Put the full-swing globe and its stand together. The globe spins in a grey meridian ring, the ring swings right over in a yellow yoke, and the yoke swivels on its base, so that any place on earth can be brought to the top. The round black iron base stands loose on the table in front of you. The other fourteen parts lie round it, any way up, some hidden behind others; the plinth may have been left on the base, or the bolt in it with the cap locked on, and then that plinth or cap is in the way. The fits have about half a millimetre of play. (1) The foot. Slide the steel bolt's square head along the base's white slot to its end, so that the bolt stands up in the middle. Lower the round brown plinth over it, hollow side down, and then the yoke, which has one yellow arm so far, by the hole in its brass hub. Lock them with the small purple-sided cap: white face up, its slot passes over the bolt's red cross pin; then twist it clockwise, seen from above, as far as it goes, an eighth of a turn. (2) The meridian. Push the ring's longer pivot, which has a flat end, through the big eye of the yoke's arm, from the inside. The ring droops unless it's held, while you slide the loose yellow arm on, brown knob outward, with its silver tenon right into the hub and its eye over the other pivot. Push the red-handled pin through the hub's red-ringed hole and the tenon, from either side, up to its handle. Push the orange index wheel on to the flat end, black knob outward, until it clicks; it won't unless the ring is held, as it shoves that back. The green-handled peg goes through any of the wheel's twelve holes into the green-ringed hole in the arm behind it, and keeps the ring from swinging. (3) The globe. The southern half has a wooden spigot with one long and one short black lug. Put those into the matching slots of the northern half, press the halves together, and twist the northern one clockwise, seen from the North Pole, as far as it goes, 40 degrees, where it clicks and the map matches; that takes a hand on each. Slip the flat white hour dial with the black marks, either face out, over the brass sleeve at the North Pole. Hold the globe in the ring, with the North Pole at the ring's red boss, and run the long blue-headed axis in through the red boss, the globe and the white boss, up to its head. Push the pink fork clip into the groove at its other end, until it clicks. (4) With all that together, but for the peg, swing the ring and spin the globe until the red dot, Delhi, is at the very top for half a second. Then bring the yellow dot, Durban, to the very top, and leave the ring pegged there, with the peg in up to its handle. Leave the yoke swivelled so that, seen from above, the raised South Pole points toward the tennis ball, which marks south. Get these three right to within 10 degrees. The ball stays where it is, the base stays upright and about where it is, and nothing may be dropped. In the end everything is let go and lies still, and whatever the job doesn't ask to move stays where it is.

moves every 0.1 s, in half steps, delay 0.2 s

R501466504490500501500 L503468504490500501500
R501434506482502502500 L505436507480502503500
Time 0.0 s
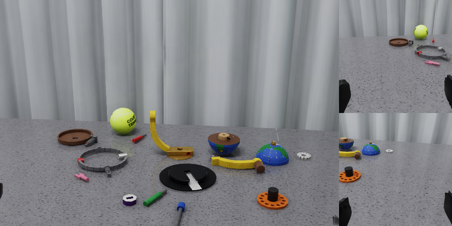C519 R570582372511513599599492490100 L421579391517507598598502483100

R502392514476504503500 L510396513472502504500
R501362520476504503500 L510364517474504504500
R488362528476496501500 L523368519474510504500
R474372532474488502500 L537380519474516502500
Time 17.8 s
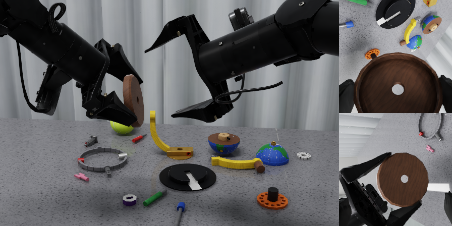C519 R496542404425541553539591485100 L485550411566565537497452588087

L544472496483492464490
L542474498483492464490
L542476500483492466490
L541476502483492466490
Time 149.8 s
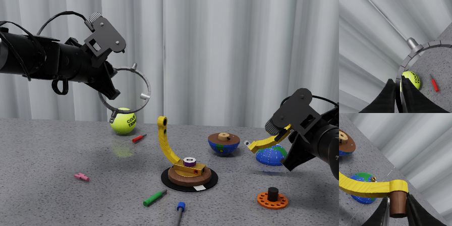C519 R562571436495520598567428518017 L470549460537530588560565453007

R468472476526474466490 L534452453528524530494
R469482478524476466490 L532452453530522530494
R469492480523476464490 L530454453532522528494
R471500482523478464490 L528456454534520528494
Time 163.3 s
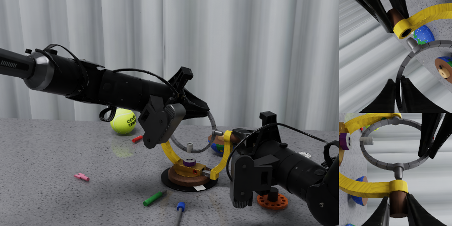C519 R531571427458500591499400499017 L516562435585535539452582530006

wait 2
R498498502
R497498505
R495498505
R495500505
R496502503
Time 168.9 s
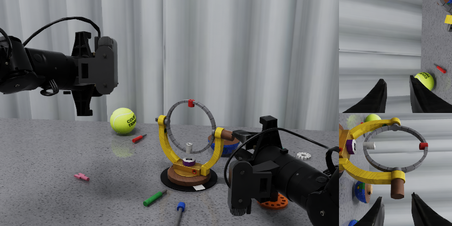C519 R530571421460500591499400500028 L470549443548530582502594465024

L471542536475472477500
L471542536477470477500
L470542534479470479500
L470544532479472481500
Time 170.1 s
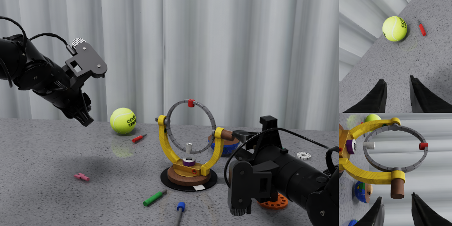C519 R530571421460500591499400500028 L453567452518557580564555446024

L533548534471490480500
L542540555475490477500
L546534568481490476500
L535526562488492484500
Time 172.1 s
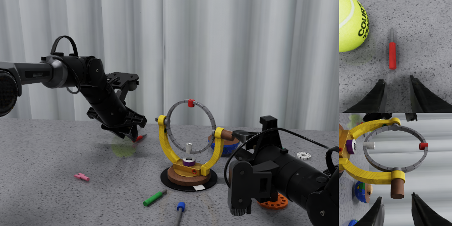C519 R530571421460500591499400500028 L475593476533578553588496452024

L494488517510498503500
L494486513510498503500
L494484513510498503500
L492484515510500503500
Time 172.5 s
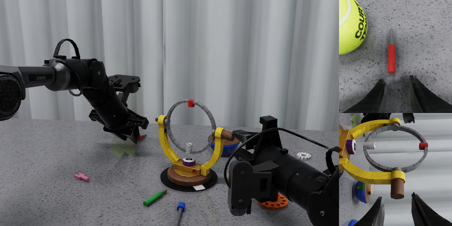C519 R530571421460500591499400500028 L476595478533578553588495453024

L492484515510500503500
L492484513510500503500
L493486511508500503500
L497490506506500501500
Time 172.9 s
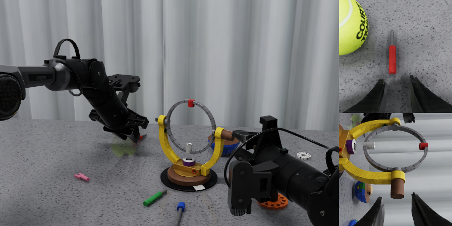C519 R530571421460500591499400500028 L476594478533578554588495453024

L498492502
L498494500
hold
hold
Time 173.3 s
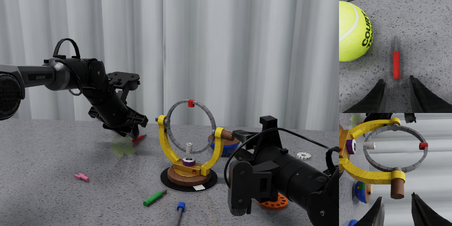C519 R530571421460500591499400500028 L475593479532576556588497453024

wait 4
L503510506500502502500
L506518511
L506518511
L508520513
L508518513
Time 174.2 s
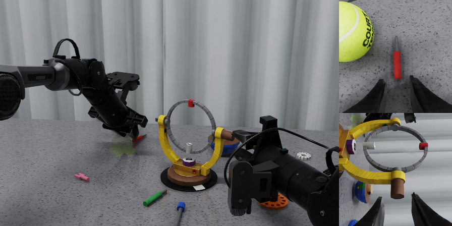C519 R530571421460500591499400500028 L475594480532576556588498453024

L508514513
L508514513
L508514513
L506510511
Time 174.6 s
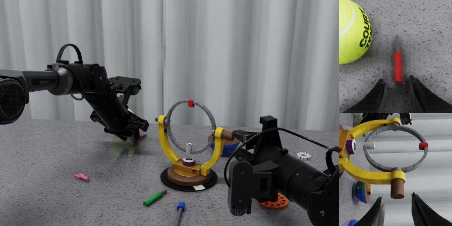C519 R530571421460500591499400500028 L476596481532576556588498453024

L506508511
L508508511
L507506509
L505506505
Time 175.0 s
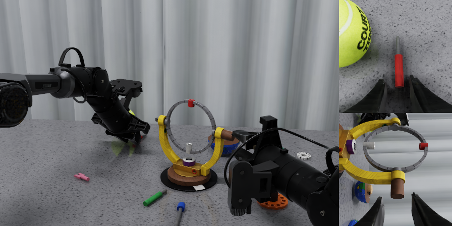C519 R530571421460500591499400500028 L476598483532576556588498453024

L503502504
L503500504
L503500504
L503500504500500500494
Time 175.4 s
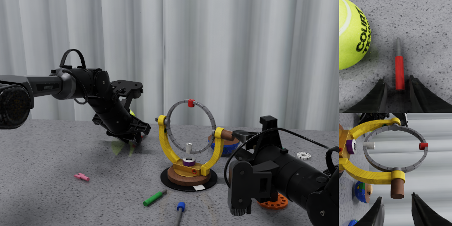C519 R530571421460500591499400500028 L477599483532576556588498453024

L502502502498500500494
hold
hold
L499504496
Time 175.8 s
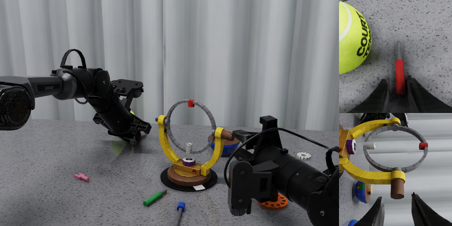C519 R530571421460500591499400500028 L477599484532576557588498453019

hold
L500502498500500500489
L500500500500500500489
hold
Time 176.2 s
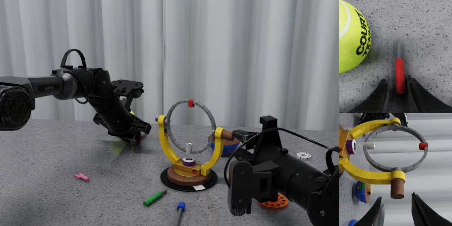C519 R530571421460500591499400500028 L477599484532576556588498452016

hold
hold
hold
L500500500500500500492
L500500500500500500492
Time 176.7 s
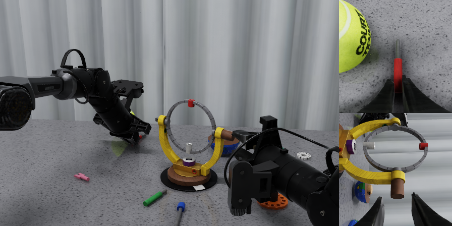C519 R530571421460500591499400500028 L477599484532576556588498452009

L500500500500500500493
L500500500500500500493
L500500500500500500493
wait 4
R506502499489504512500 L500486498
R512506496479506523500 L500472498
R515510494470510534500 L497460496
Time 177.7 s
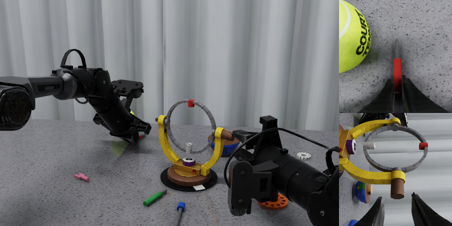C519 R530570421460500592500400500028 L477599484532576556588498452008

R517518492467512539500 L497454494
R517520492467512539500 L494446483
R517522490467512539500 L489436475500500500492
R515520490469510537500 L482434456498500500492
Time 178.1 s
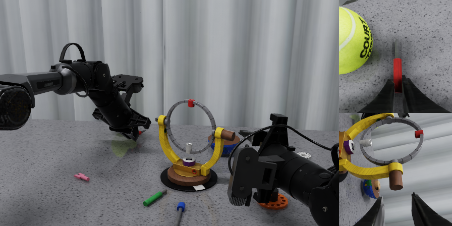C519 R533571420464505593517402512028 L477595483532577555588498452008

R511520490472510532500 L476442441494500503492
R509520491476508530500 L470452431494500503492
R507520491476508528500 L468462426492500503492
R507520489478508527500 L467472422492500503492
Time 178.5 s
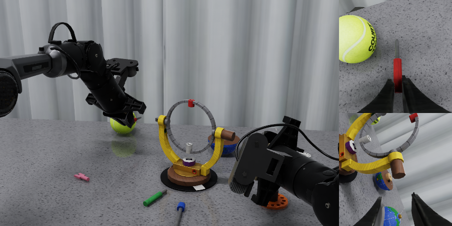C519 R536573418469512594537410524028 L474584476532577555588498452008

R507520489478508527500 L467478420492500503492
R503518492482506519500 L476490445494500503492
R503518492482506519500 L484502442493498505492
R503520490481506521500 L486510431491498507492
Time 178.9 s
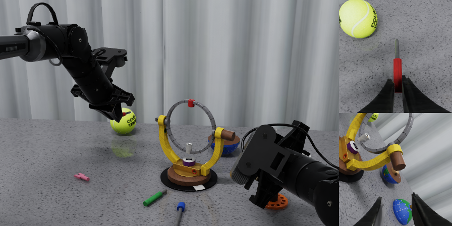C519 R537574416472517594551419530028 L469576464531579553588498452008

R504522487479508525500 L488516415489498510492
R501520492482506519500 L493516436491500507492
R501520490482506519500 L506524439493500511492
R501522490481506521500 L515534431494498515492
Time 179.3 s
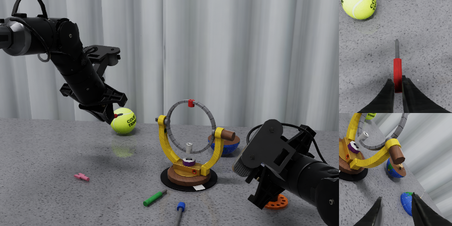C519 R539575415474520594561428533028 L466574453528581552589499454008

R500524486479506525500 L523542418495498521492
R499522490482504519500 L516536443494498517492
R498522488483504521500 L512532444500498518492
R498524486479506525500 L511532434503498522492
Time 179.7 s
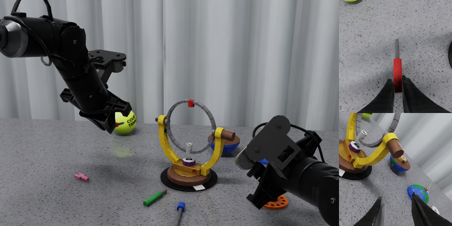C519 R539577413475524594570438535028 L469575442523583552589504454008

R498524484479506525500 L513534432505498522492
R500528482476508528500 L514530429511500523492
R499528478474508532500 L510526426517500522492
R498528482477506525500 L502524443517500520492
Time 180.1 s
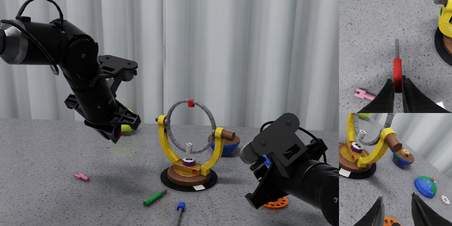C519 R540578411475527593579451536028 L473575431517581555589512455008

R495530480476508528500 L505514447523502517492
R495530478474508530500 L508508444528506516492
R496528482477506523500 L504512457524504515492
R495530478475508526500 L517512465526508515492
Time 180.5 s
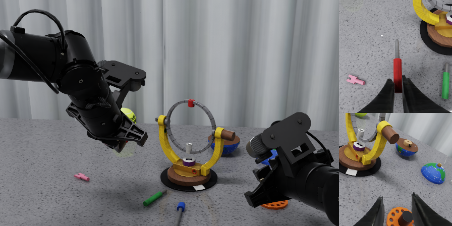C519 R540580407476532592588468534028 L476574419516575564587519455008

R493532477474508528500 L532514465532510514492
R493530479477506523500 L527516474528508514492
R492526487484502512500 L533534502519504520492
R493522493490498503500 L538552525509500525492
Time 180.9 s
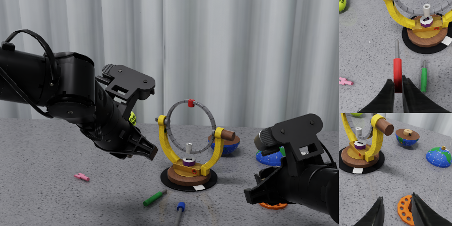C519 R540582404476537590594487531028 L482573410523565573585523453008

R494520497492498499500 L549566536506498531492
R494518497492498497500 L534554530508498527492
R492516497493496495500 L530556530508498527492
R494514499495496497500 L529558532508498527492
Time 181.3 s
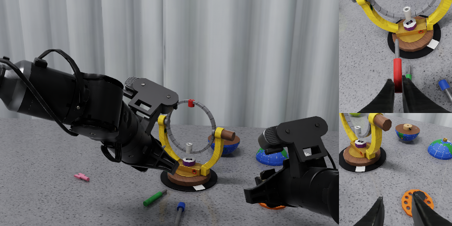C519 R540583403475539589595493530028 L491578411522564573583527451008

R496510501 L527556533506498527492
R496508501 L518550530508498525492
R498508500 L510544527507498523492
R500506502 L506540527507498523492
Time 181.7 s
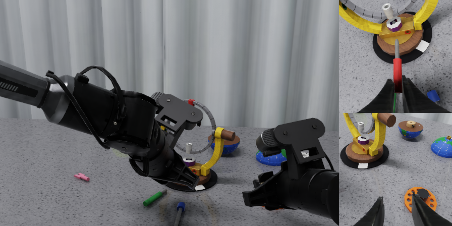C519 R539584402474540588595492531028 L498585413520566572582530450008

L502534528509496523492
L496530527509496523492
L487524524509496521492
L485520524509498521492
